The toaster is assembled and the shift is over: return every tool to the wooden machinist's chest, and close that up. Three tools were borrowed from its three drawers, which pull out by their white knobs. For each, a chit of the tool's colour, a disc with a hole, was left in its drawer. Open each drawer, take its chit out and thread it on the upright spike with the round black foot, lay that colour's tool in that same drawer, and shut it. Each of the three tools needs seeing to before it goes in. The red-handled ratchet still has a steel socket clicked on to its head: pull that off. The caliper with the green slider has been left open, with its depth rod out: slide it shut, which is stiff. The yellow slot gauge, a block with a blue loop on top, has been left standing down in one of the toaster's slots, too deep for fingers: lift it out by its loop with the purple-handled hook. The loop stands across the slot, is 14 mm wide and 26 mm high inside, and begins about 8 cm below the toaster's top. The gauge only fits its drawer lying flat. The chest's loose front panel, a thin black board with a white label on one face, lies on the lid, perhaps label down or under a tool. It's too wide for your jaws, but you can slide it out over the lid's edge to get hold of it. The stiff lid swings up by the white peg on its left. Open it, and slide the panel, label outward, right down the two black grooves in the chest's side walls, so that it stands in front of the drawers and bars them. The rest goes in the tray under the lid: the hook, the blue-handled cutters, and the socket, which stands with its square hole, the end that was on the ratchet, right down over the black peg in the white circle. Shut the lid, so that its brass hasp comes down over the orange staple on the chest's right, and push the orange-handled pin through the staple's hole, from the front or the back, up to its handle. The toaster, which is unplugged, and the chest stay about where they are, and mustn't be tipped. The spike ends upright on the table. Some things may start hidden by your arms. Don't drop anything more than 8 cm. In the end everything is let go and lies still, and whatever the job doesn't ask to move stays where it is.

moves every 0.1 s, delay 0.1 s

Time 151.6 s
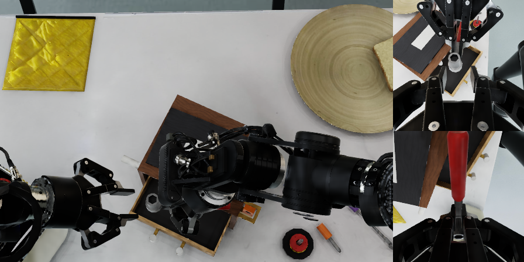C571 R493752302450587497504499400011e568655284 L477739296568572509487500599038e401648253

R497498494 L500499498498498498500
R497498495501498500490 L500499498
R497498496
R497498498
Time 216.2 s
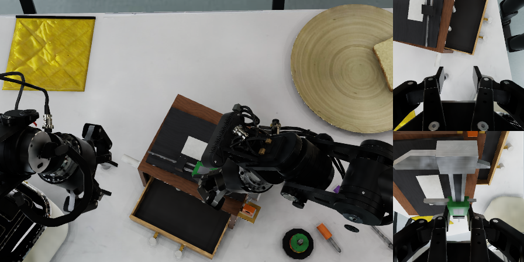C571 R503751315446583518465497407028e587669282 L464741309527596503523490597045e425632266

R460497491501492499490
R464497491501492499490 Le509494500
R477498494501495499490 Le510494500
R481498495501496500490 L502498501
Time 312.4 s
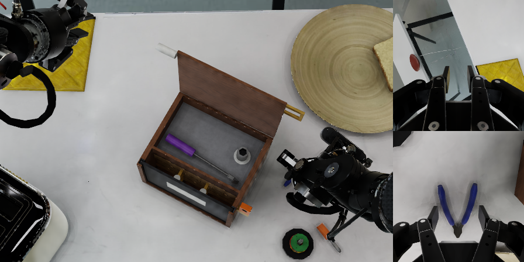C571 R558796325510594534420488558063e575676286 L453722374528579555538438569029e431645277

hold
R501500499500500500460
R501500499500500501460
R500500500500500500460
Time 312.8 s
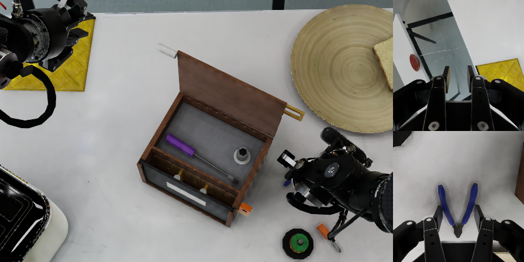C571 R558796325510594534420488558050e575676286 L453722374528579555538438569029e431645277

R500500500500500500460
R500500500500500500460
R500500500500500500460
hold
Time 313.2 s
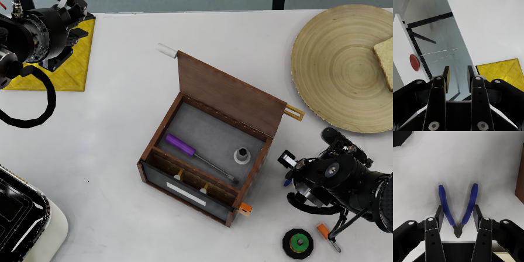C571 R558796325510594533420488558048e576675286 L453722374528579555538438569029e431645277

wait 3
R500486500
R500471500
R502463497502492502490
R503463491503485503490
R503467485502483502490
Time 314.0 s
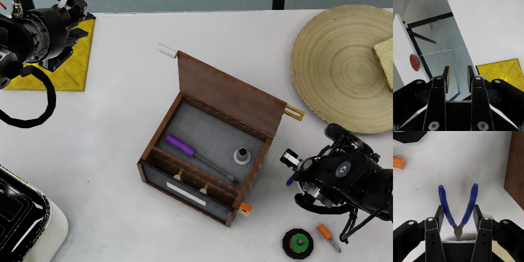C571 R558785323506594535415486551048e579666284 L453722374528579555538438569029e431645277

R498470485502482502490
R492473486502482501490
R489475487502482499490
R484477489502481498490
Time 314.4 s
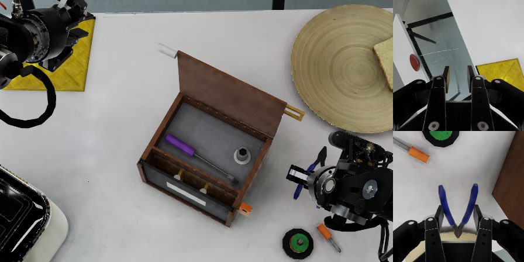C571 R557774316495593537405484526048e584654279 L453722374528579555538438569029e431645277

R481478491501481497490
R479479494501482497490
R478481496502481496490
R477483498502481496490
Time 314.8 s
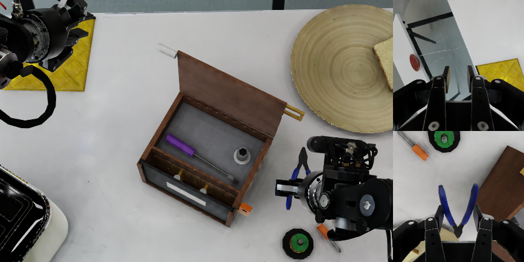C571 R549765311488593536401489496048e581646277 L453722374528579555538438569029e431645277

R476485500502481496490
R475487505503481495490
R474489508503481495490
R474491515504481495490
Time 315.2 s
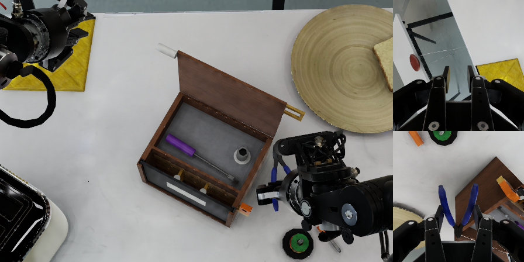C571 R542760312486593535404496472048e575642276 L453722374528579555538438569029e431645277

R474492518504481494490
R472494520504482494490
R471495522505482494490
R471498522505482494490
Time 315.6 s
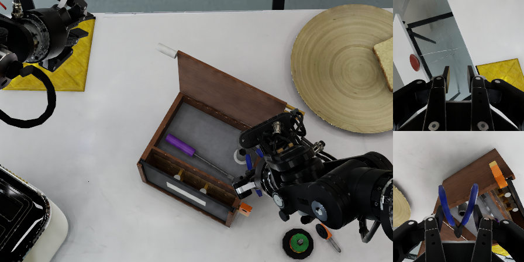C571 R532757319484592536415506448048e565641278 L453722374528579555538438569029e431645277

R470500522505482493490
R472503520505484493490
R476504516504486495490
R481504513503489496490e494514507
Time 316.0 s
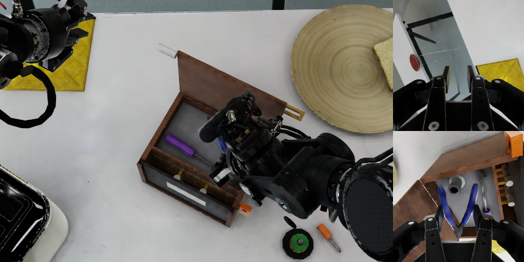C571 R522757329484591539431518430048e556644280 L453722374528579555538438569029e431645277

R486504511503492496490e499514507
R489504509502494497490
R492503508501495498490
R492503506501496499490
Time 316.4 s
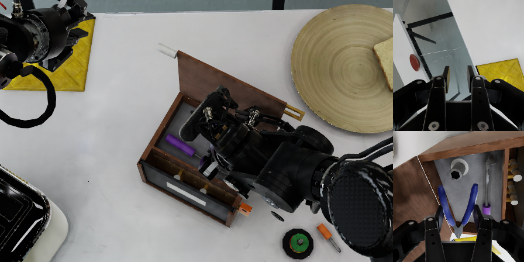C571 R517757334484590541441524423048e553648282 L453722374528579555538438569029e431645277

R494503505501497498490e504510505
R495503504501497498490e507511506
R495502505501498500490
R496502506501497499490
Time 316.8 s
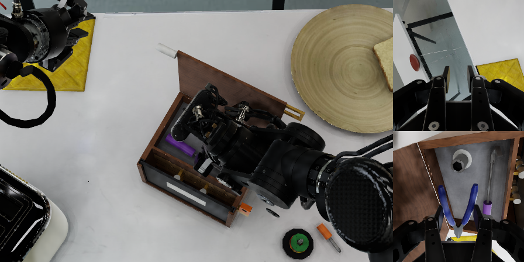C571 R515758336484589542445528421048e553652283 L453722374528579555538438569029e431645277

R496501504
R498502501e504506503
Re505505503
hold
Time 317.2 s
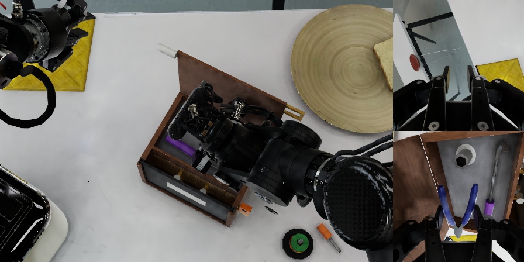C571 R513758338484589542448529420048e553653284 L453722374528579555538438569029e431645277

hold
hold
R499507500
R499513500
R499513499
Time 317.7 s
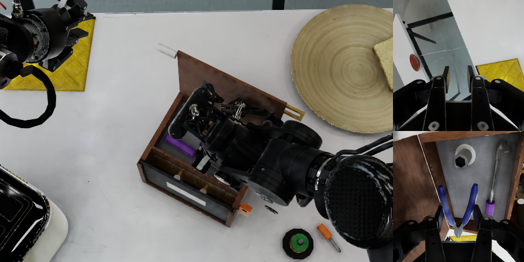C571 R513760338484589542447528420048e554655284 L453722374528579555538438569029e431645277

R500511499e506514505
R500509500e508514505
R500510499
R500508500
